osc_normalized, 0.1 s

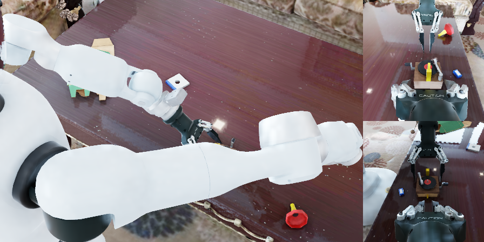R 501 -283 45, -10 70 -71, 99 14 0, 19. L 487 -189 20, 10 -76 -64, -99 -14 1, 85. Camera -165 -493 1064, 52 34 -78, 54 -84 0

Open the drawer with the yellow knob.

[0.000, 0.000, 0.000, 0.000, 0.000, 0.000, 0.65, -0.003, -0.009, -0.004, 0.000, 0.000, 0.000, -0.62]
